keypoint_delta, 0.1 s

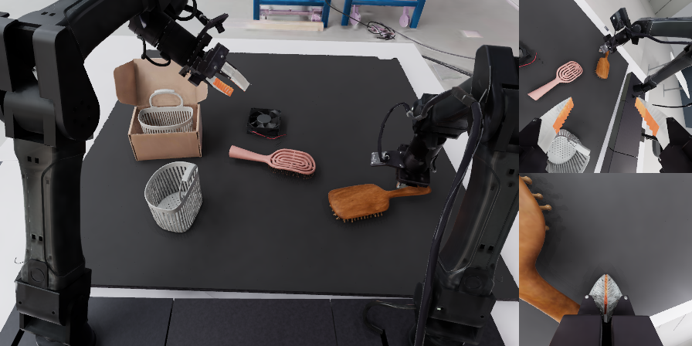R 359 608 588, 4 97 22, 23 -22 95, 0. L -46 338 577, 80 60 -9, 35 -58 -74, 90. Camera 627, 1 70 71, 100 -2 0

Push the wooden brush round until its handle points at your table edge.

R517491459502499511511497507
